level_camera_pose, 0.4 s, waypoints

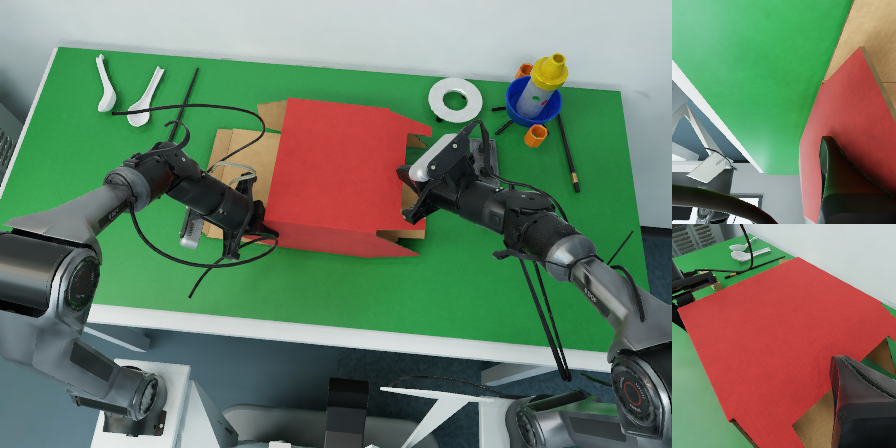R 115 701 371, -61 53 58, 69 0 72, 0. L -107 785 306, 59 81 -8, 13 1 99, 3. Camera 861, 0 93 38, 100 0 0
R529675343439553558569500572000 L473696327559581492513501599003

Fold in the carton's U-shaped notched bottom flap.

R525688344431547556563499578000 L473697326558581491513502599000
